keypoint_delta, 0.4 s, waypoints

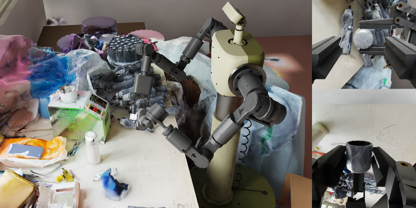R -90 1113 1537, -16 84 -51, 98 21 5, 35. L -84 1090 1489, -14 50 85, 15 -84 52, 58. Camera 1315, 0 56 83, 100 0 0

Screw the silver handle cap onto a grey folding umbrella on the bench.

R500500500504501500496499500 L495526544498503497500496502
